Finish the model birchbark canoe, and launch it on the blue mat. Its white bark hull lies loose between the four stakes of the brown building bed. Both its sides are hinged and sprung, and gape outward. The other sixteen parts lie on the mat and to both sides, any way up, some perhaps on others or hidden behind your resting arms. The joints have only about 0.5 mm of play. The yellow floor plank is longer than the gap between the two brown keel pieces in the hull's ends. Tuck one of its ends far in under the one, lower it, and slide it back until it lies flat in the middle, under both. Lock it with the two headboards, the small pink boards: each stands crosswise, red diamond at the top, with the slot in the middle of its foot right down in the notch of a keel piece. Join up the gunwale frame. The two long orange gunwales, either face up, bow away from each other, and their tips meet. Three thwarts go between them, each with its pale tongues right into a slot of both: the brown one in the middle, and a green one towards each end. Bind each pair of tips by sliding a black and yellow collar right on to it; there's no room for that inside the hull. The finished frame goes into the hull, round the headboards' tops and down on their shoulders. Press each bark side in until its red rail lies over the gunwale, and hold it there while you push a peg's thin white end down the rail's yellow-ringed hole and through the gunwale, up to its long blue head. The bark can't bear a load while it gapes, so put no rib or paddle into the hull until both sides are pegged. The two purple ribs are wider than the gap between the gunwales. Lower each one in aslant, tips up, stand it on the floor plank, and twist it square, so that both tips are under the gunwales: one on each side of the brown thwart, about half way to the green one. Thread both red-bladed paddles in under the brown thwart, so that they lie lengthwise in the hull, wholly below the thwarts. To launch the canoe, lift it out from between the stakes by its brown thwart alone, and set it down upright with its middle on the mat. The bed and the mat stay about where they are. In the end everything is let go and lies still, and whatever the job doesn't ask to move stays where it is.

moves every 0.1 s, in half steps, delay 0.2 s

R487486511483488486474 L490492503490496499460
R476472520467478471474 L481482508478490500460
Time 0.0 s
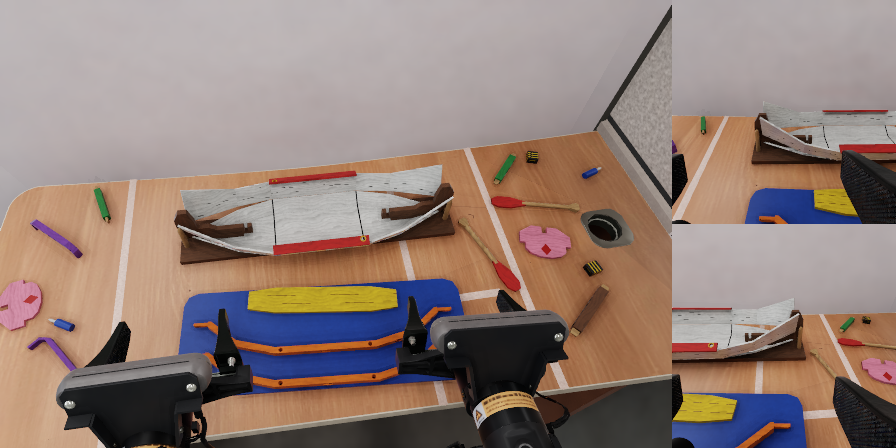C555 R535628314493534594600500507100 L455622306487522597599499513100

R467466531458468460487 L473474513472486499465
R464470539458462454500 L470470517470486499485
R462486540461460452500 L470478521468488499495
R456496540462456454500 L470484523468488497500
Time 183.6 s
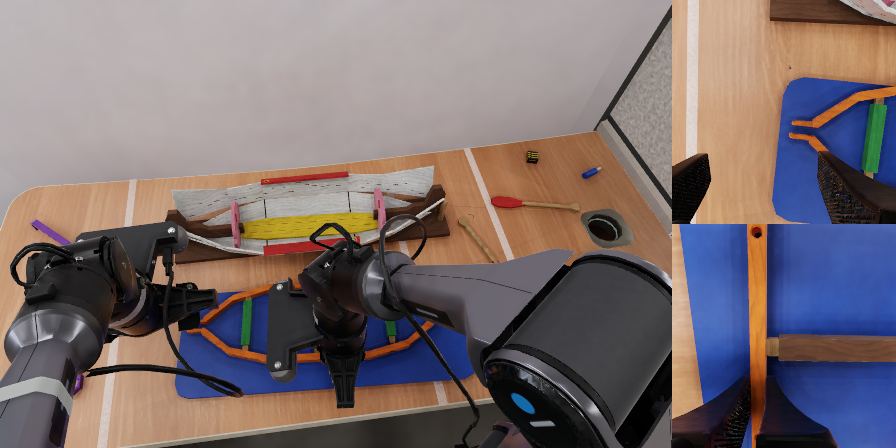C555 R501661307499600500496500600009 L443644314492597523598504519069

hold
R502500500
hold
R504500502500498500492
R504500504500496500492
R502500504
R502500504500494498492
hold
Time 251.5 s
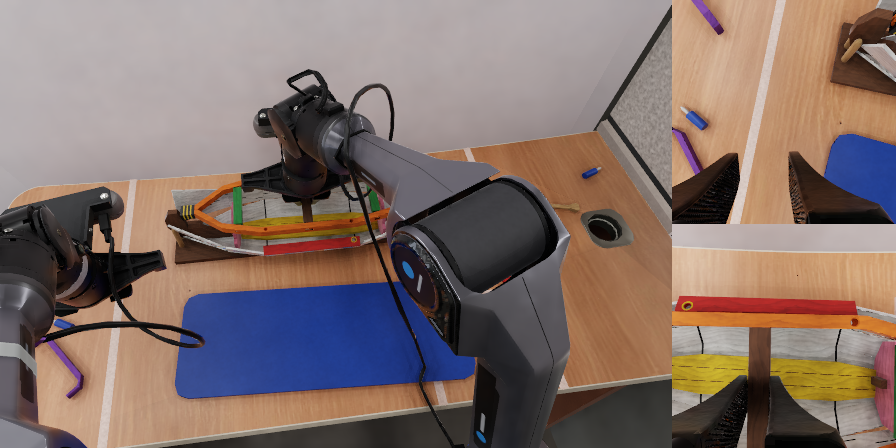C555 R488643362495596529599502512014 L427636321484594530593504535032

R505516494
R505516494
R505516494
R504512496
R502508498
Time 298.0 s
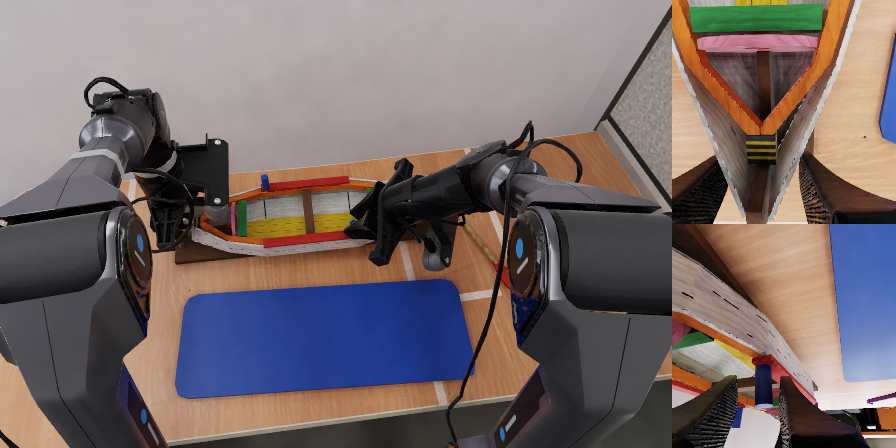C555 R506644351435574519472500404027 L442650355499600506512506401052

L499492506
L500492504
L500492504
R498470498502496500500 L498456504504500500500
R498440496504494502500 L498420502508498499500
R479420490523476506500 L488416501521482494500
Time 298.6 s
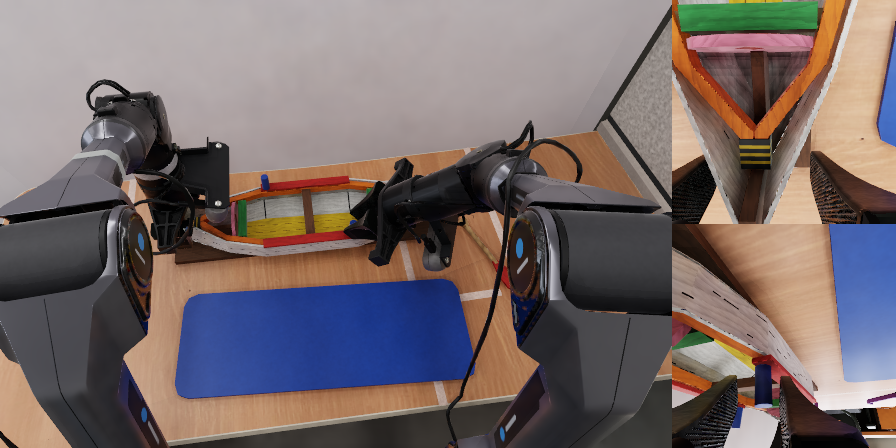C555 R506644351435574519472500404027 L442650355499600506512506401059

R461412484545456511500 L480430496527468489500
R452420479563444512507 L470458495536450482500
R448424481571442515507 L464476496541436476500
R446428478575446518500 L460484500543428472488
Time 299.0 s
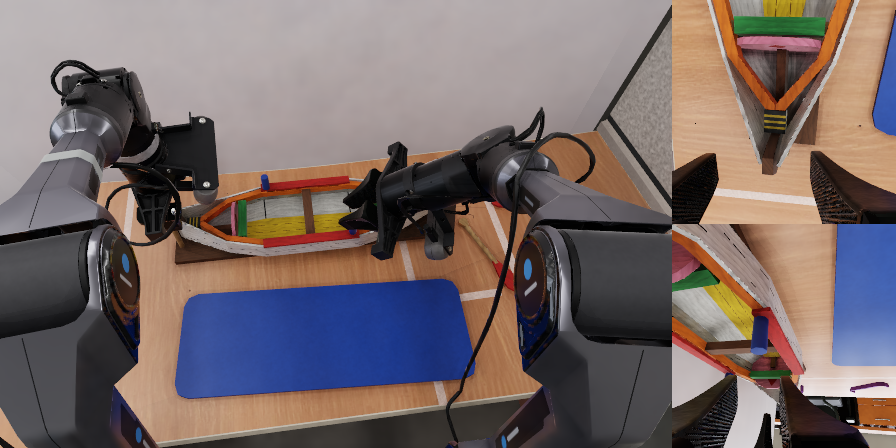C555 R502634349430569519485512402029 L440638355500599517521516404059

R444434474577448518500 L458488502545426472488
R446436474581452516500 L454490501545424472493
R446436476583454516500 L452492501545424472500
R464452482557468512500 L450494501543422472500
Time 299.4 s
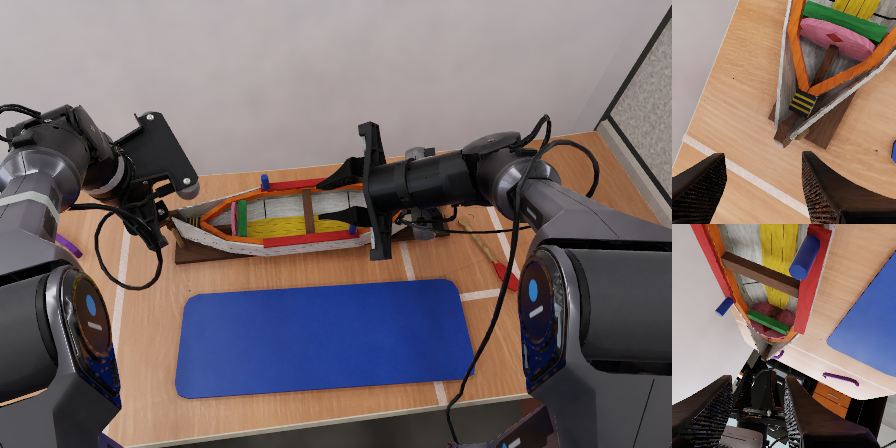C555 R494624347418554521510549413034 L434636354501592539557531424048

R481468488531482507500 L448496501543422472500
R493482491514492503500 L446498499543422472500
R495488493508496503500 L442500496543420474500
R497488494506496503500 L444504496543422474500
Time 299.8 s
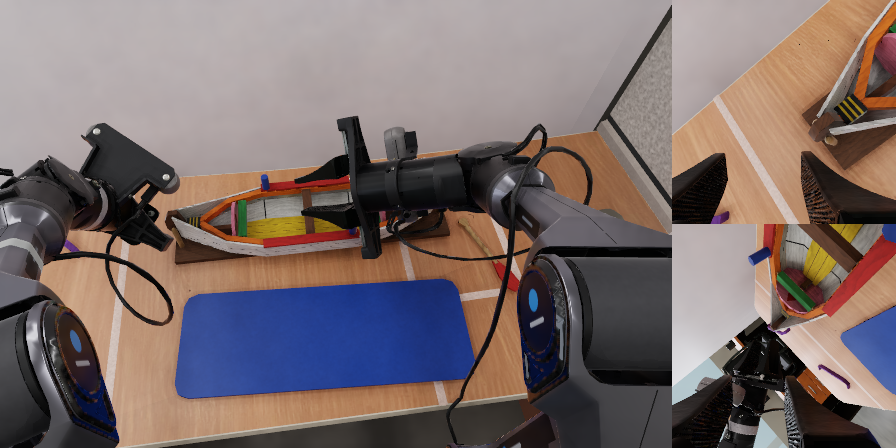C555 R489619345412543521519571432034 L427637353493582557586534462047

R497488494 L446506495543422474500
R497490494 L439506492538418480500
R498492498 L451504491529444487500
R498496500 L447508491531444489500
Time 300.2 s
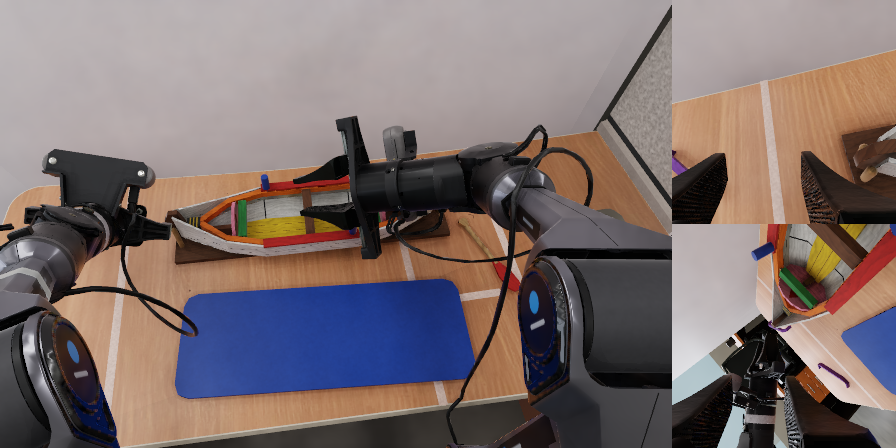C555 R489618345412542521519573434034 L419639353475570567596525509047

L445518490535438489500
L441526490539428488500
L433530487539422494500
L429534483541418496500
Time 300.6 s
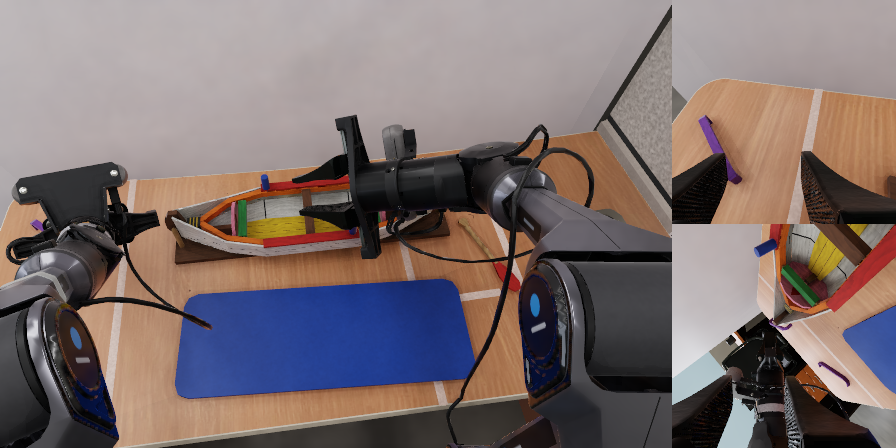C555 R488617344412542521519573435034 L410640351455560566588515545047

L438540482530430501500
L449542483522444502500
L469524491514466501500
L484508498510482501500
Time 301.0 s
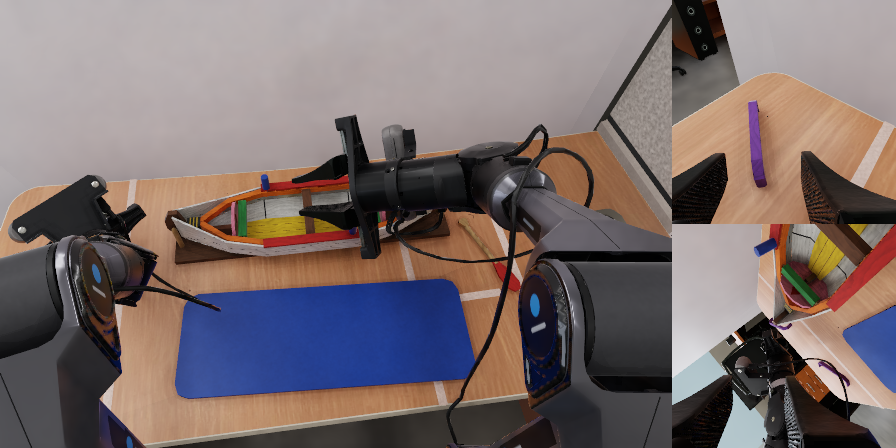C555 R488617344411542521519573435034 L401648349431551552563504578047

L492498501506492503500
L494496503504496502500
L496496504
L496496504
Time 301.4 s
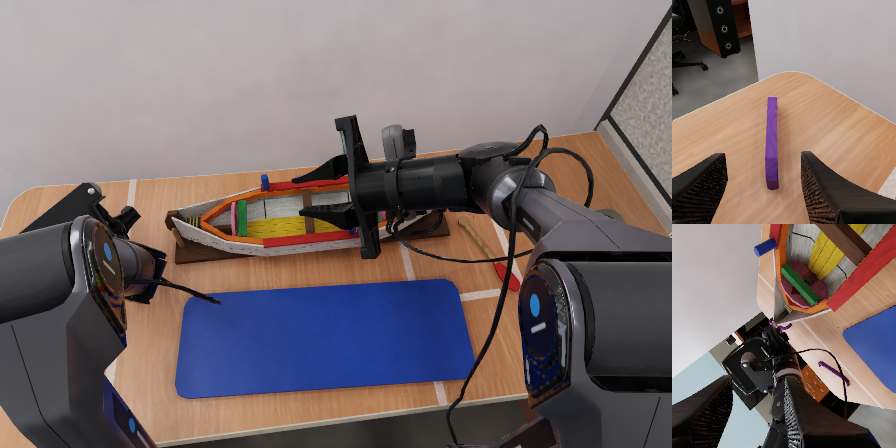C555 R488617344411542521519573435034 L398650348426548547555502584047

L496496502
hold
hold
hold
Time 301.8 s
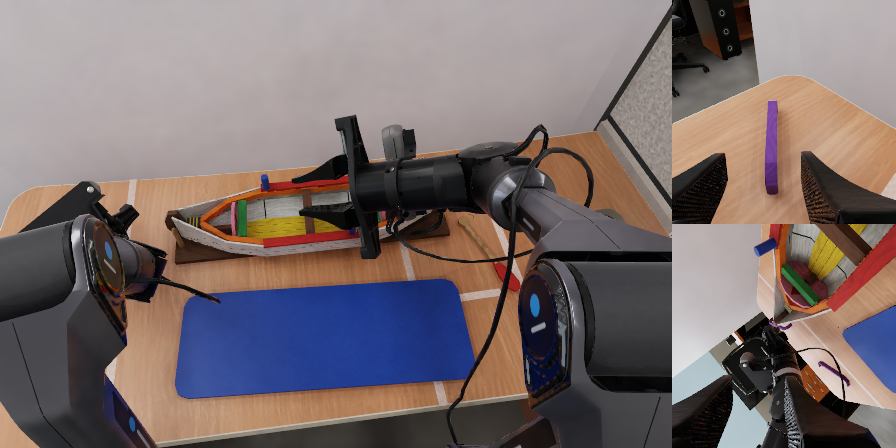C555 R488617344411542521519573435034 L398650348425547547554501584047

hold
L483516512500500500480
L465530525502500500480
L465536525502500500491
L472534519
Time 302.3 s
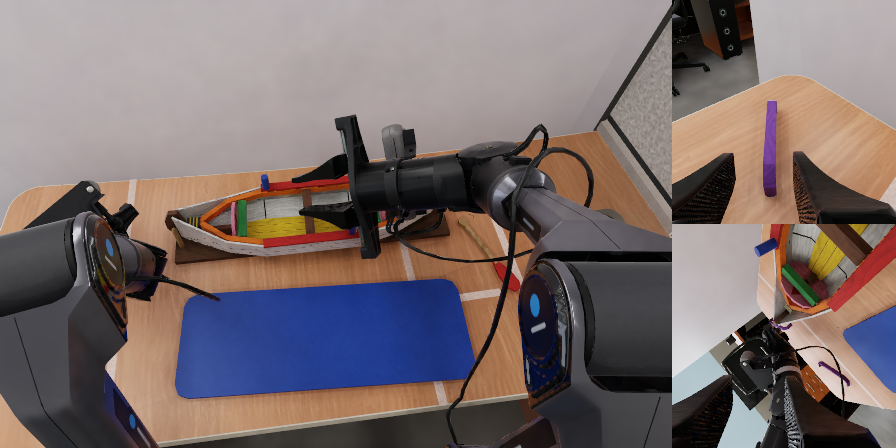C555 R488617344411542521519573435034 L397651349425547547553500585033

L483522512
L489512509
L493504505
L496500504
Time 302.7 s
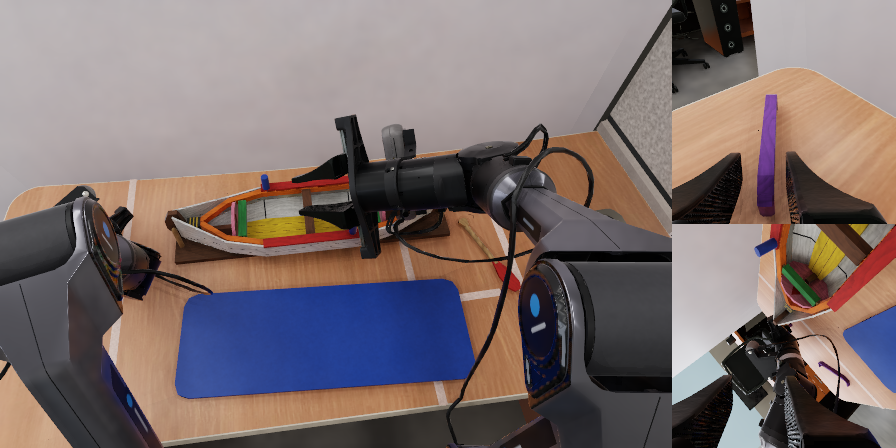C555 R488617344411542521519573435034 L393657352425548546552500585028

L496498502
hold
hold
hold
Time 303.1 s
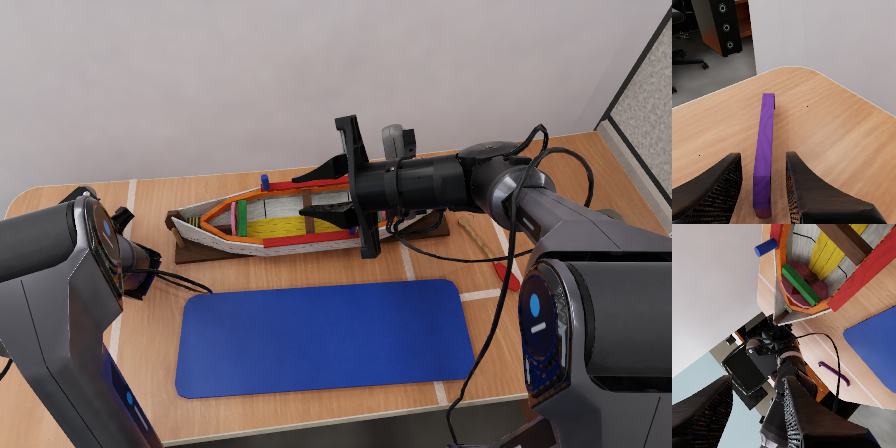C555 R488617344411542521519573435034 L393658352425547546553500585028

L500498500500502500472
L500498500500502500472
L500500500500500500487
L502500498500500500492
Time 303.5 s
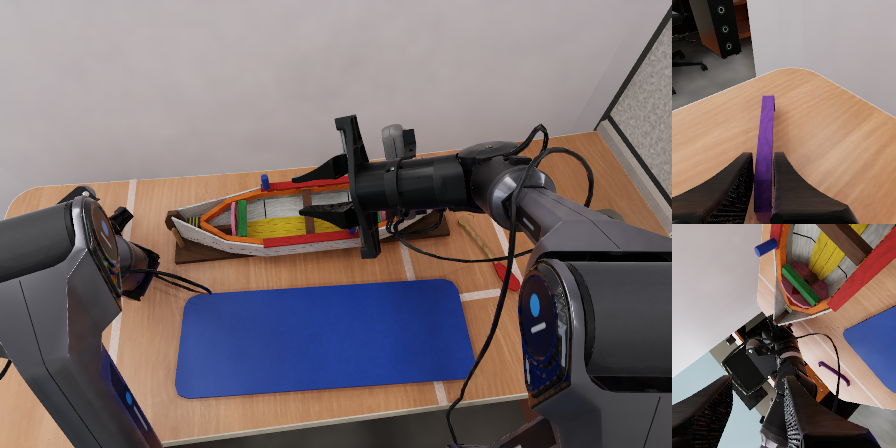C555 R488617344411542521519573435034 L392657353425547547553500585011

L502500498500500500492
L500500498500500500492
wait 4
L502486498
L504470498
L524456496507502489492
L543454492513502475492
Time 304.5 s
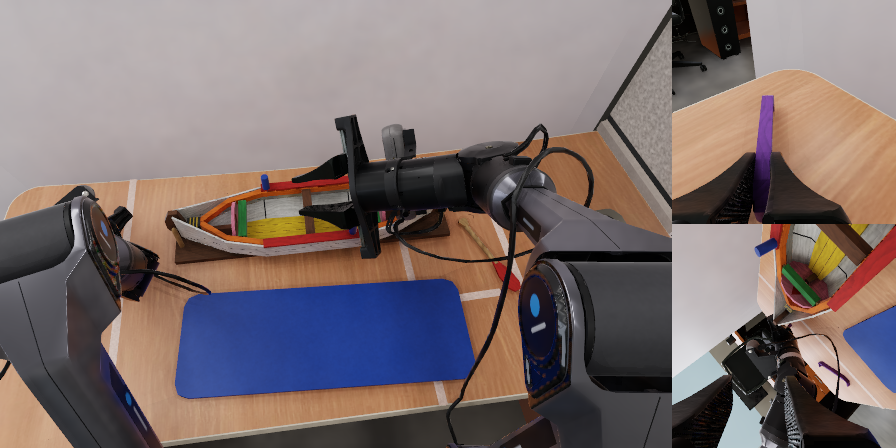C555 R488617344411542521519573435034 L392656353425546548554500584009

L584452488521506450492
L614448485529508433492
L634448483532510421492
L641450482532512417492
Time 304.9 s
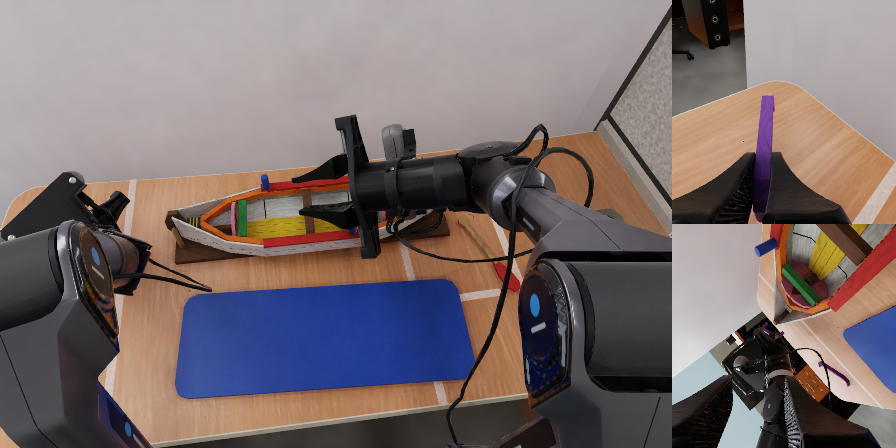C555 R488617344411542521519573435034 L399646351433552553554485583009

L642454482530514417492
L644454482529516416492
L648452483527520414492
L650448483523524414492
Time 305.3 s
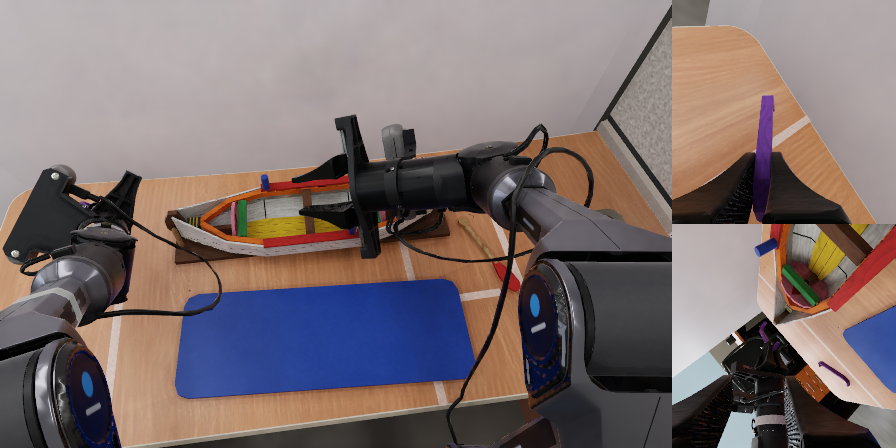C555 R488617344411542521519573435034 L420636348461563567542448574009

L651450479517526413492
L653450477514530417492
L651448477510532417492
L651446477507534414492
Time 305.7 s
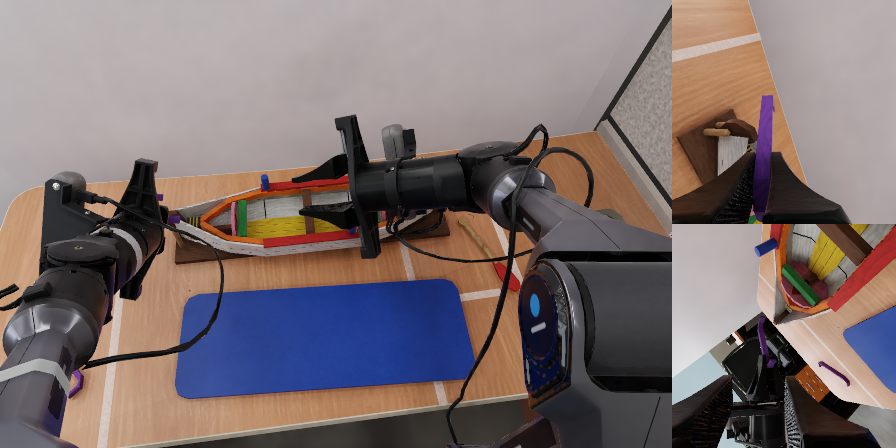C555 R488617344411542521519573435034 L443627345499563577519424562009

L645446476500538416492
L645448476496542415492
L619458480493538429492
L594470485492532441492
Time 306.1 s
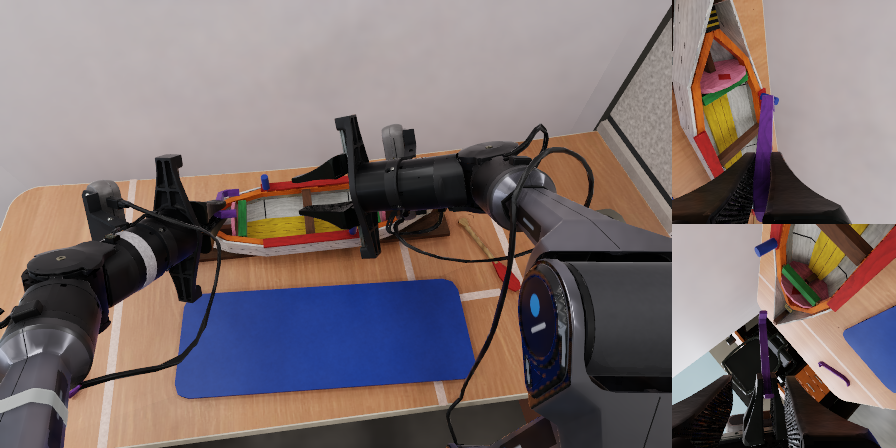C555 R488617344411542521519573435034 L465620341538554576493420560009

L557478494496520463492
L532480499500512478492
L518482502501506488492
L514484503503506492492
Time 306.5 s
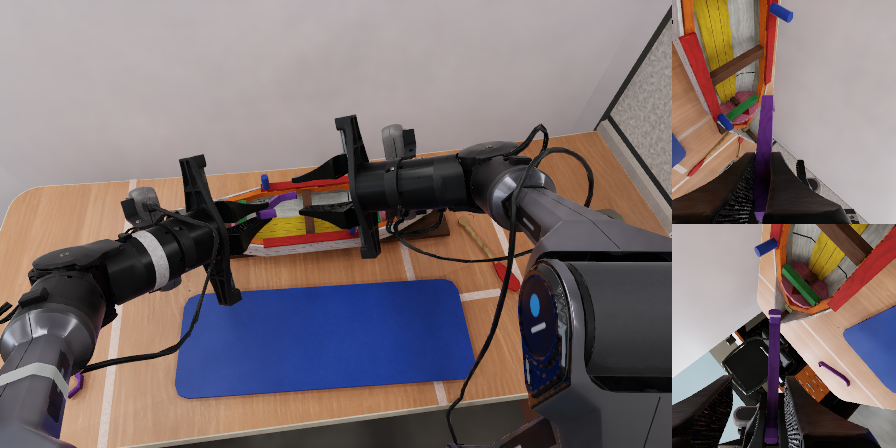C555 R488617344411542521519573435034 L477618339560544567480428566009

L512484503503506492492
L512486503505506494492
L510488501505504494492
L506492501
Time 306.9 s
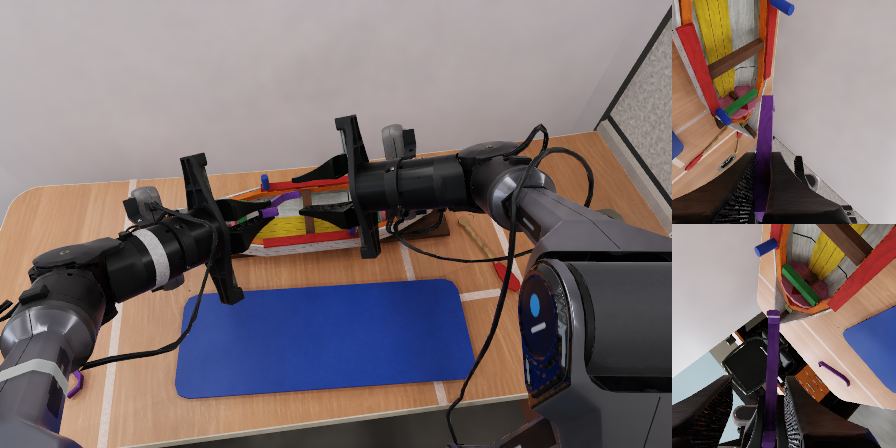C555 R488617344411542521519573435034 L478617339562543566479428566009

L504496500
hold
hold
hold
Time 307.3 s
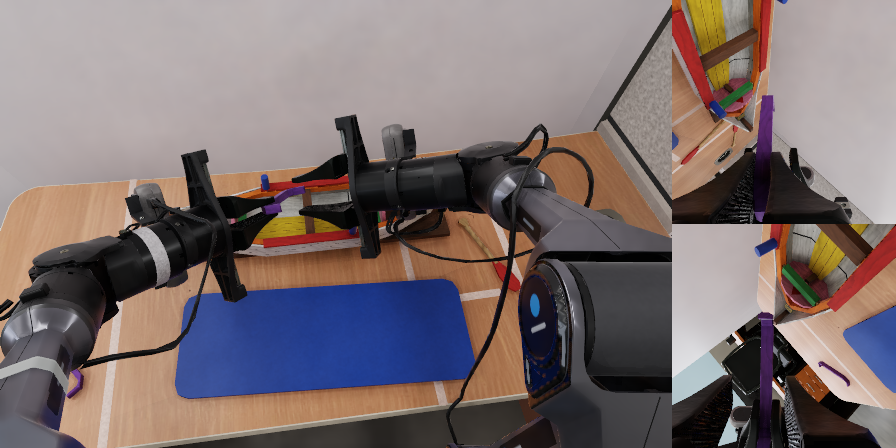C555 R488617344411542521519573435034 L479616339564540566478428565009

hold
R483510504498498500493
R465520509498496500493
R459526512
R462528514
R478522514498500498500
